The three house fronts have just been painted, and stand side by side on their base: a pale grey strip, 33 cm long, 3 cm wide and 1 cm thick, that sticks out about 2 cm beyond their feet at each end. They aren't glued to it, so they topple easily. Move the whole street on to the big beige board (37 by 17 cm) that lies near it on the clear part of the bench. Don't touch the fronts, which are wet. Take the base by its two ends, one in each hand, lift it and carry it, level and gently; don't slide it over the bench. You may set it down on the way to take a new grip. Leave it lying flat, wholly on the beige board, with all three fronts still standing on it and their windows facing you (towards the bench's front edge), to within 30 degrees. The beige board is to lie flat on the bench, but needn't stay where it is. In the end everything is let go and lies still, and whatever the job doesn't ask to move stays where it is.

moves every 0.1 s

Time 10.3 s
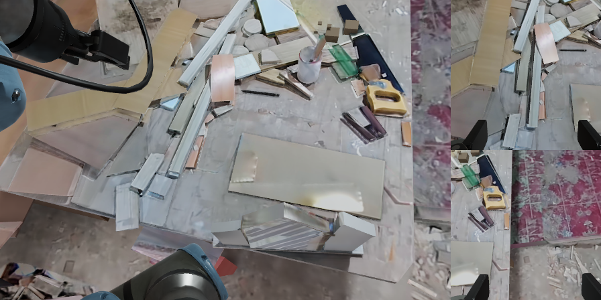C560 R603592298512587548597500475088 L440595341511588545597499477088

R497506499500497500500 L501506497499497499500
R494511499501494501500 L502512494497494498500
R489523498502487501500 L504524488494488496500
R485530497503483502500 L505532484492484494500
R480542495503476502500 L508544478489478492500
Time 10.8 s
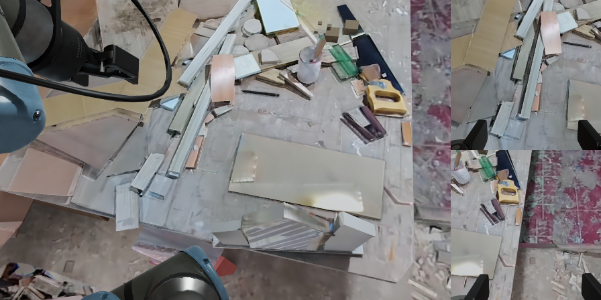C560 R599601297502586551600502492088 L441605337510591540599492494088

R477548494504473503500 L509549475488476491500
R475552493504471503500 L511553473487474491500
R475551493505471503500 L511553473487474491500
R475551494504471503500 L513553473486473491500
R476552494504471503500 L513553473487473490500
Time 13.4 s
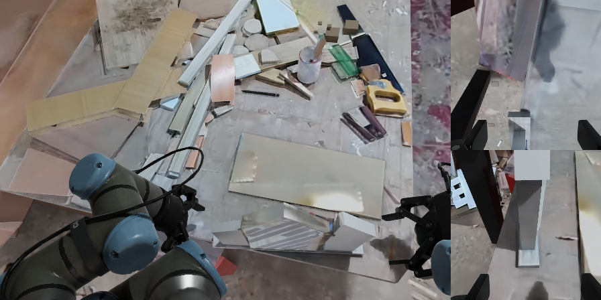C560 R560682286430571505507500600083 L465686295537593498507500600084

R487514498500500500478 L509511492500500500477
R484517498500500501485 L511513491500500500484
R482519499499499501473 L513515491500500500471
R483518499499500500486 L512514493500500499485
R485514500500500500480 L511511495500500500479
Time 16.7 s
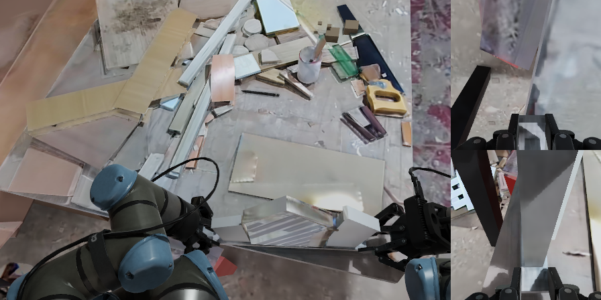C560 R551688287430571505507500600029 L473689292538593498506500600029

hold
R502499502 L502500502
R503499503 L503500504
R507499506 L507500507
R508500508 L509499508
R512500512 L513499511
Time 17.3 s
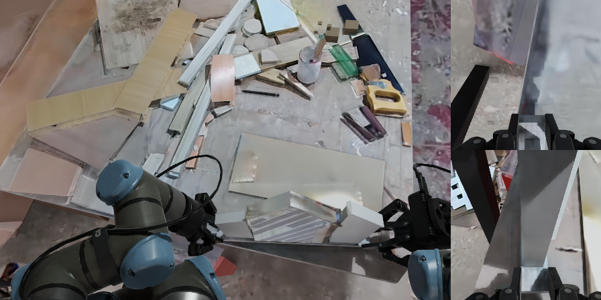C560 R553687289430571505507500600029 L475689295537593498507500600029

R514500515500498500490 L514498512500499500490
R518498520500497500490 L518498512500497500490
R519498523500495500490 L519497512500495500490
R521497528500494500490 L521496511500494500490
R522496531499493500490 L522495511500493499490
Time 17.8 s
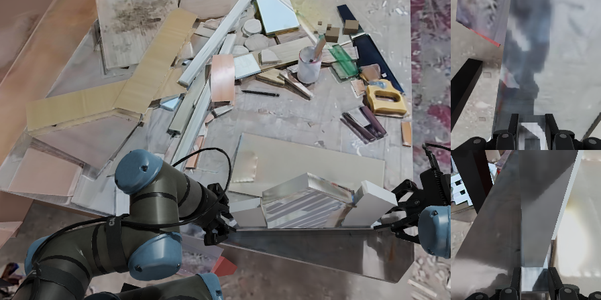C560 R561686300429571500500500600029 L483688300537593500500500600029

R523495535499491500490 L523493510500491499490
R522494537500490500490 L524493509500489500490
R520494541500487500490 L524493508500487500490
R519494543500486500490 L524493506500486500490
R515495546500484500490 L523494504500484500490
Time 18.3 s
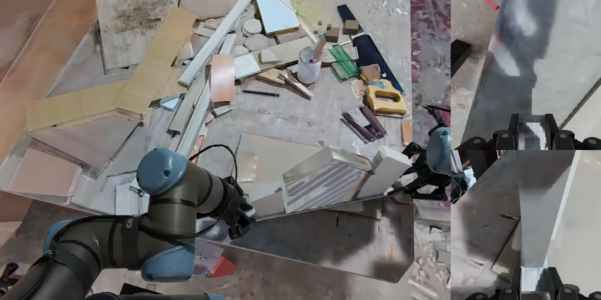C560 R571683318430571487482500598029 L494685304537593507481500598029

R513496546500483500490 L523494501500483500490
R507497547500481500490 L522496498500481500490
R503498547499479500490 L522496496500480500490
R496500546500478499490 L520498492500478500490
R491500545500477499490 L519499490500477500490
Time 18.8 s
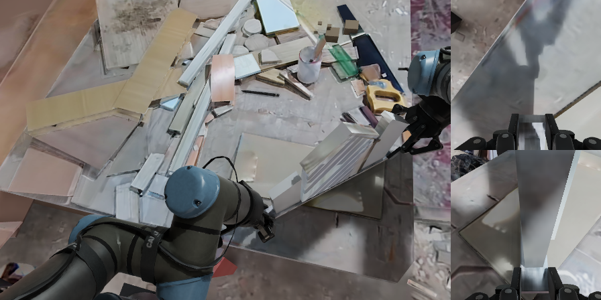C560 R572681340438571466452500588029 L504683303533593519452500588029

R483501541500476500490 L518500487500476500490
R478501539499475500490 L518501485499476500490
R473503533500475500490 L517501483500476500490
R469503530500475500490 L516501483500476500490
R466504523500476500490 L516502482500476500490
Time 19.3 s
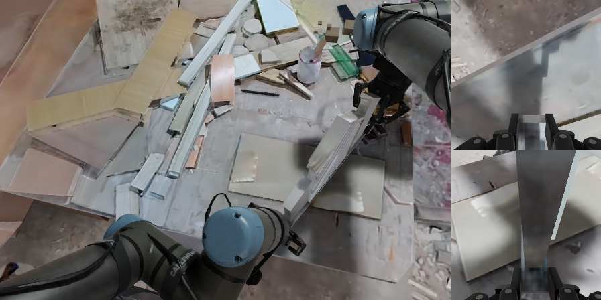C560 R561681356455571445422500563029 L512683296524593529422500563029

R464504520500476500490 L516502482500476500490
R464507513500478499490 L515506482500478500490
R464510511500479500490 L515508484500479500490
R468513506499482499490 L513512486500482500490
R470514504499483500490 L513512487500483500490
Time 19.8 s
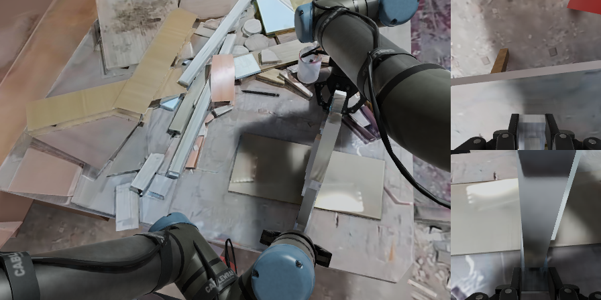C560 R545685361475571434406500535029 L518686288513593535406500534029

R475514501500486499490 L510513489500487500490
R479514500500488500490 L509513491500489500490
R485513499500492500490 L506511494500492500490
R489512499500494500490 L505510495500494500490
R494509499500497500490 L502507497500497500490
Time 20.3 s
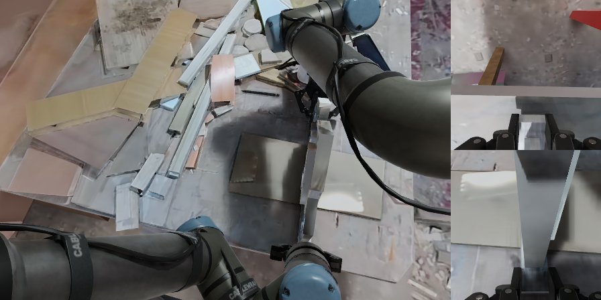C560 R537689361485571431402500520029 L521691285507593537402500520029

R498508499 L501506499
R500506500 L500503500
R500504500 L500503500
R500503499
R500502500
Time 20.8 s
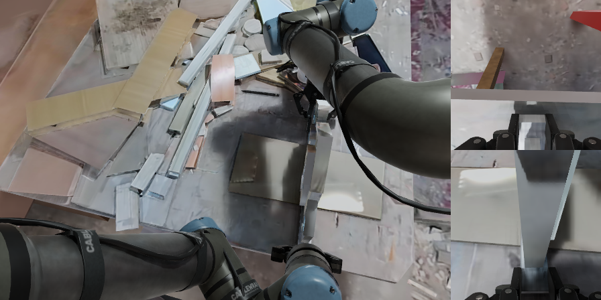C560 R537691361486571431402500520029 L522693285507593537402500519029

R500502500
hold
R500502499
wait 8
R500502500500500500519 L500501500500500500519
R500502500500500500519 L500501500500500500519
R501500501500500500530 L499498499500500500530
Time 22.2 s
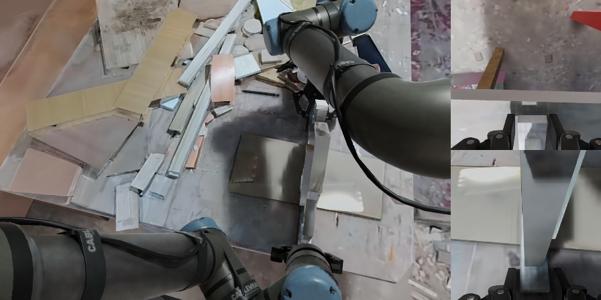C560 R536691362486571431402500520044 L522693285507593537402500519042

R501497502499500499520 L499495498500500500522
R503492505499500500521 L498490496500500500522
R504490508500500500511 L498488495500500500512
R514479512500500500510 L489476492500500500511
R523470516 L480466489
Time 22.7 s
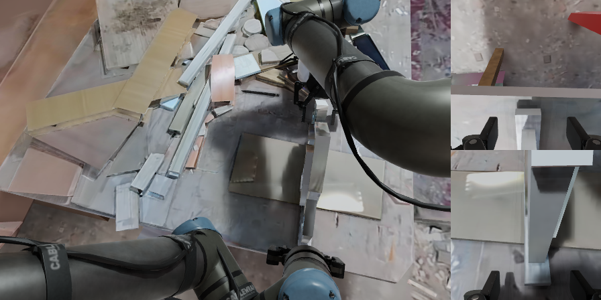C560 R539686365486570430402500520070 L519686283507593537402499519070

R541461511501500500500 L460461490499500500500
R552460503503500500500 L446464494498500500500
R559463486510500498500 L438473511491500501500
R559465475517499496500 L440479525484500503500
R549473456522499495500 L454489548479499504500
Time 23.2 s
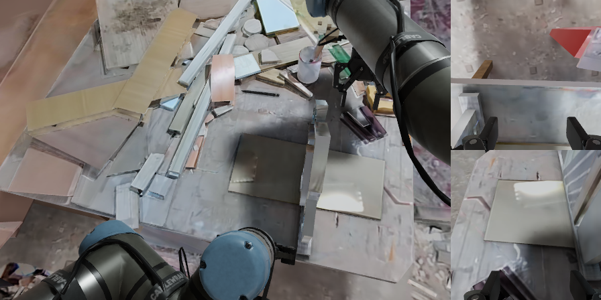C560 R563670361489580441402500519070 L495673286504597524402500520070

R540476447522500495500 L468492559480499504500
R524483435522500496500 L484498569480500504500
R515486432522500496500 L491499569479500504500
R503491429522500496500 L500501571479500504500
R497493430522500495500 L504501571479500504500
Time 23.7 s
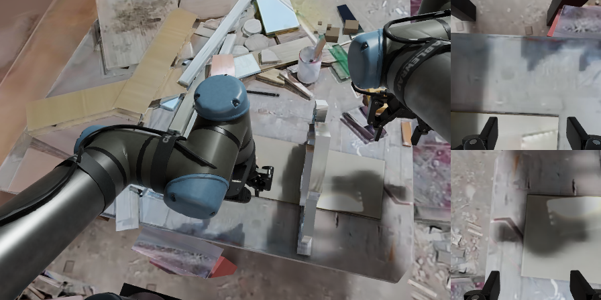C560 R572664331494596472402500519070 L489672317498600491402500519070

R490495430522500495500 L509502570480500504500
R487496431522500495500 L511502569479500504500
R480498432522500496500 L516501569479500504500
R476500433522500496500 L518501569479500504500
R469503436522500496500 L524501567480500504500
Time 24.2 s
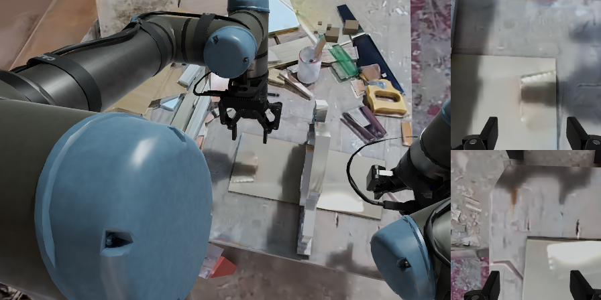C560 R564663300501600506402500519070 L495672349492591459402500519070

R465506440522500496500 L527501565480500505500
R456511448522499496500 L537501560479500505500
R452515455520500496500 L543503555479499504500
R465512474514500497500 L531503532487499502500
R462517482511500498500 L538505521491500502500
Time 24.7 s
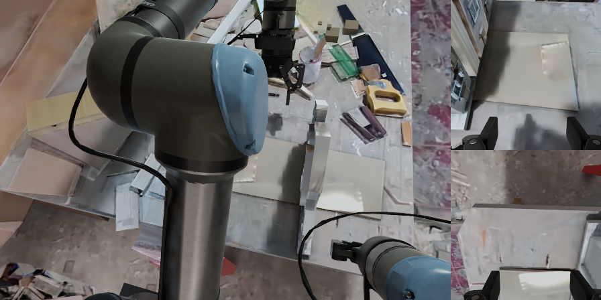C560 R546668280507594535402500519070 L510673372488575435402500518070

R454525485510500498500 L549507514492500502500
R443532487507499499500 L564511513493500502500
R450532495503500500500 L557515502496500501500
R463528503 L545515493
R470525504 L535516491
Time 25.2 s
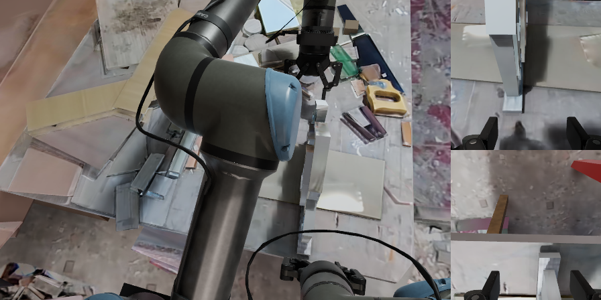C560 R525681276508591541402500519070 L533678374486570430402500519070

R481517505 L521513491
R488512505 L514511494
R496505503 L506505497
R499502502 L503503499
hold
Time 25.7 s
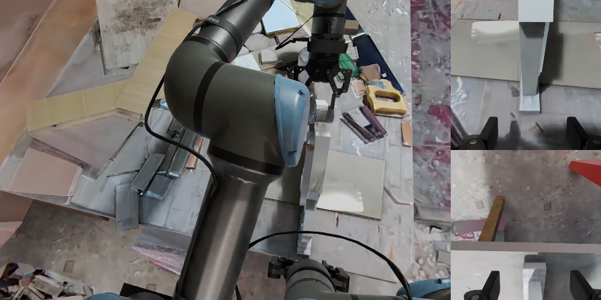C560 R521685278508591541402500519070 L538681372486570430402500519070

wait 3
R500502502500500500495 L500504496500500500495
R500505504500500500495 L499507492500500500495
R501510508500500499486 L498511487500500500486
R502512510500501499491 L498512485501500500490
R502513511500501500483 L498514483501500500482
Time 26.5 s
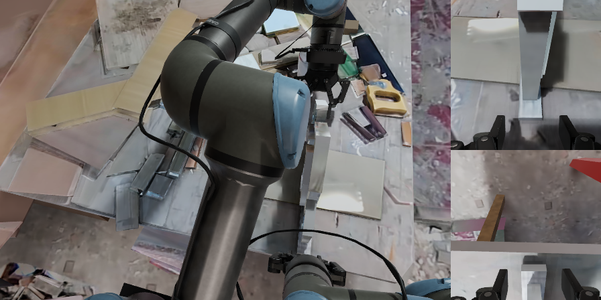C560 R521688280508591541402500519055 L537686368486570430402499519056

R502513511500501500491 L497514483501501499491
R502511509500500500487 L498511486500501499487
R502509507500500500495 L498508489500500499495
R501505505500500500493 L499505493500500500493
R501504504 L499503495
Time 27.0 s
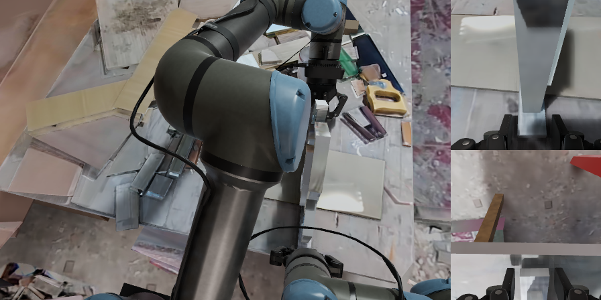C560 R521692284508591541402500520041 L537691362486570430402500519041

R501501502
hold
hold
hold
hold
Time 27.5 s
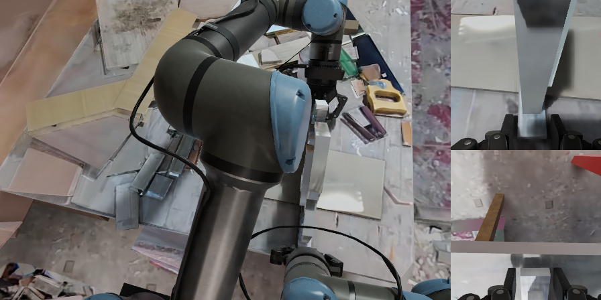C560 R522693284509591541402500520040 L537691362486571430402500520040

hold
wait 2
R499501500500500500495 L500500500500500500495
R499501500500500500495 L500500500500500500495
R499500500500500500490 L500500500500500500489
R500499500500500500495 L500499500500500500494
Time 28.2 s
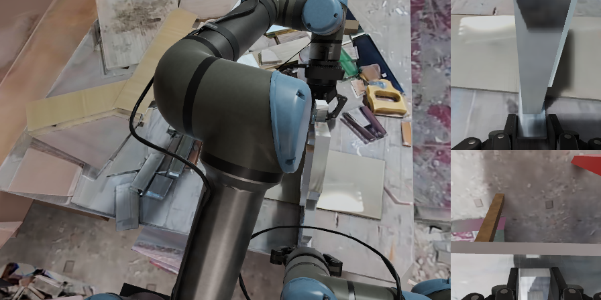C560 R521693284509591541402500520032 L537691362486571431402500520032

R500499500500500500488 L500499500500500500487
R500499500500500500492 L500498500500500500492
R499497500500500500491 L500497500500500500491
R499496500500500500491 L500495500500500500491
R500493500 L500493500
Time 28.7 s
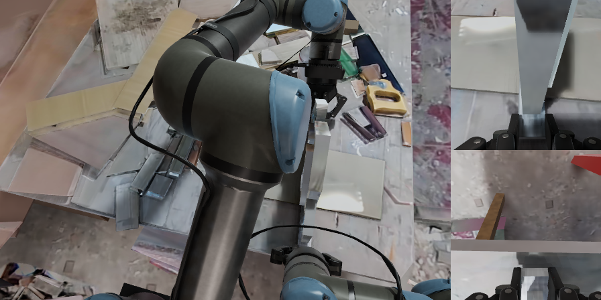C560 R521692284509591541402501520029 L537690362486571431402500520029

R500492501 L500491500
R500490501 L501489501
R500490502 L501489502
R501491502 L501491502
R501494502 L501494502
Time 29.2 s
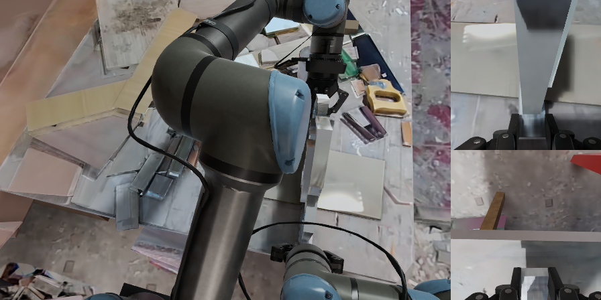C560 R521688285509591541402501520029 L537686362486571431402500520029

R500497501 L500496501
L500498500
hold
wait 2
R501500501500499500490 L498500502500499500490
R501500502500498500490 L496500503500498500490
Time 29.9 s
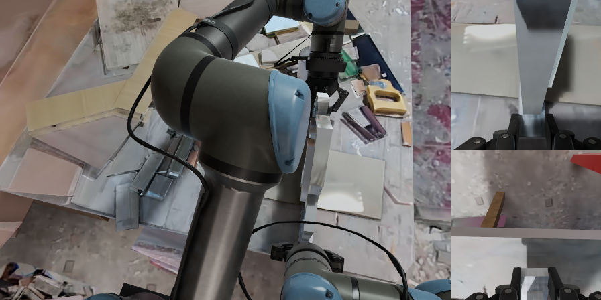C560 R522687285509591541402501519029 L536686363486571431402500519029

R502500504500496500490 L491500506500496500490
R502500506500495500490 L489499508500495500490
R504500509500493500490 L485500511500493500490
R504501511500492500490 L483500513500492500490
R507501513500491500490 L480500516500490500490
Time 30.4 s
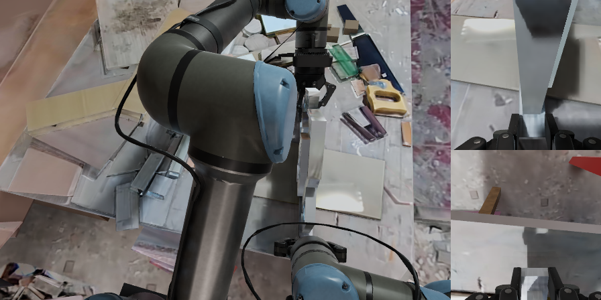C560 R522687289504591542400500509029 L530686367493571430400500510028

R507501515500490500490 L478500517500490500490
R510501517500488500490 L476500518500488500490
R511501518500487500490 L474500518500487500490
R514501519500485500490 L472500516500485500490
R516501519500484499490 L471500515500484500490
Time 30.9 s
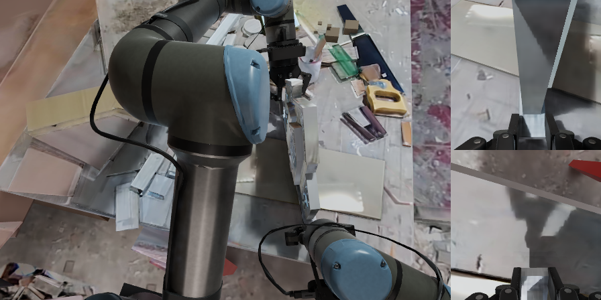C560 R527687297495591542401500489029 L519686375507571430401500489028

R520501519500482499490 L469500510500482500490
R523500518500481499490 L469500506499480500490
R526500517500479500490 L469501499499478500490
R528500516500478500490 L470501495499477500490
R530500516500476500490 L471500488500476500490
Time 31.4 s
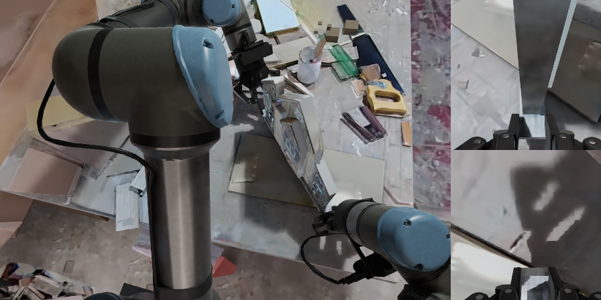C560 R538687305483591538409500458029 L505686376530571436409500458028

R531500516500475500490 L472500484500476500490
R533500517500475500490 L476500478500475500490
R532500517500475501490 L478500475500475500490
R532500517500476501490 L483500471500475500490
R530500517500476501490 L486500470500476500490
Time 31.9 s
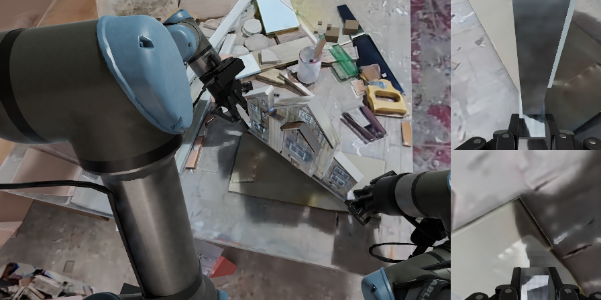C560 R553687312469591528433500426029 L495686365552571452433500426028

R528501517500477500490 L490501469500477500490
R526501517500478500490 L492502469500478500490
R522504515500481500490 L496504471500481500490
R519506514500483500490 L498506473500483500490
R515508512500486500490 L499508478500486500490
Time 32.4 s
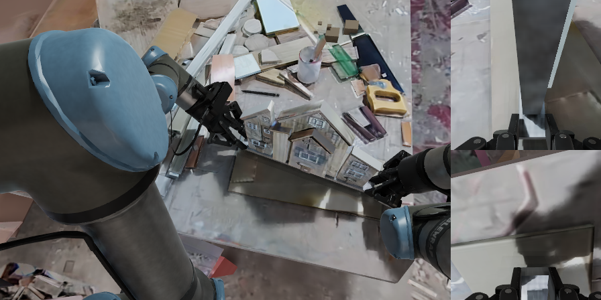C560 R563689320462591517459500409029 L492687352564571471459500409028

R513508511500487500490 L500508480500488500490
R509508507500491501490 L501508486500491500490
R506508505500494500490 L501508490500494500490
R502507502 L500506496500497500490
R500506501 L500505499
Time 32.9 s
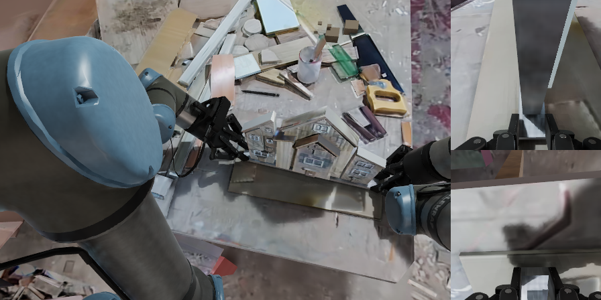C560 R567692323460591513469500405029 L492690347567571478469500405028

R500504500 L500503500
R500503499 L500504500
R500502499 L500502500
L500502500
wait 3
L500502500
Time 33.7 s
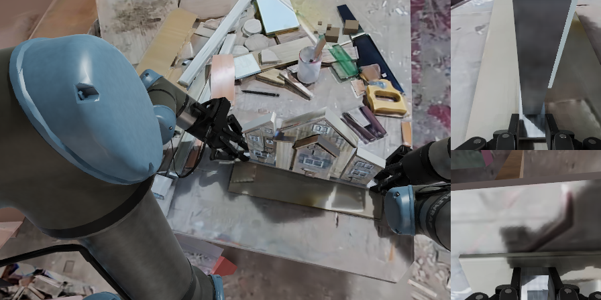C560 R567692323460591513469501405029 L492691347567571478469500405028

R500502499499500501519 L500502500500500500520
R500502499499500501519 L500502500500500500520
R501499498499500500533 L498499500500500500534
R503495499500500500523 L497496501500500500525
R509485497500500500527 L490485503500500500528
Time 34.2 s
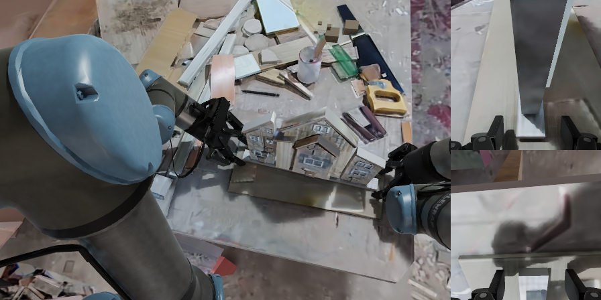C560 R568692322460591513469500405062 L492690347567571478469500405061

R514478495500500500515 L485478506500500500517
R519466494500500500524 L479466508500500500525
R522461493500500500512 L477461508500500500514
R522457494501500500511 L477457508501500500511
R520458494 L480458507
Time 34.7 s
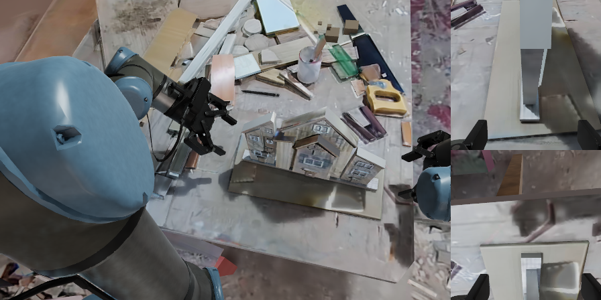C560 R576676319460591513469500405087 L483675350568570478469500405087

R514467496 L486467505
R510475497 L490475504
R504488498 L495488502
R501494499 L497494501
hold
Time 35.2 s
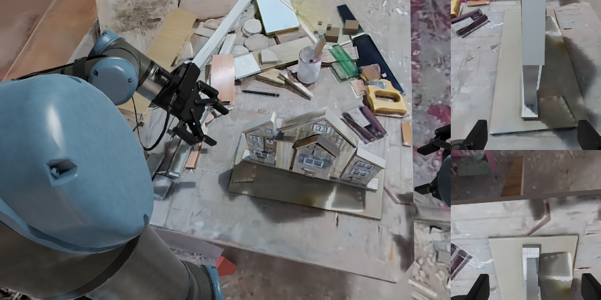C560 R580668318460591513469500405087 L479667351568570478469500405087

hold
hold
hold
hold
hold
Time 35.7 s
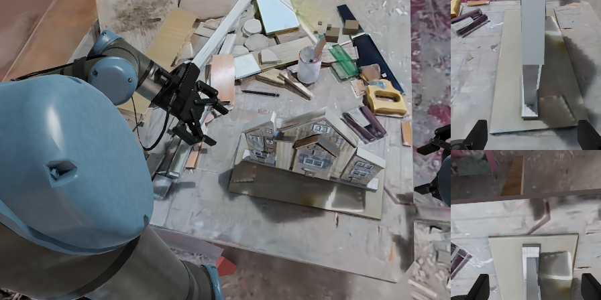C560 R580668318460591513469500405087 L479667351567571478469500405087

hold
hold
hold
hold
hold
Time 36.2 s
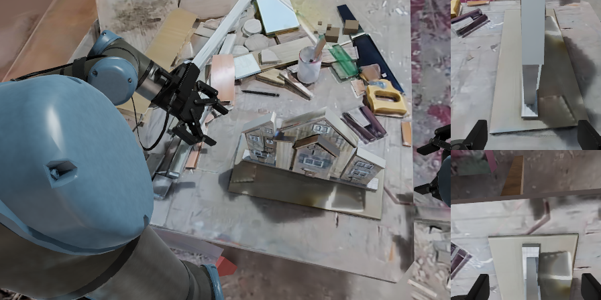C560 R580668318460591513469500405087 L479667351567571478469500405087

done
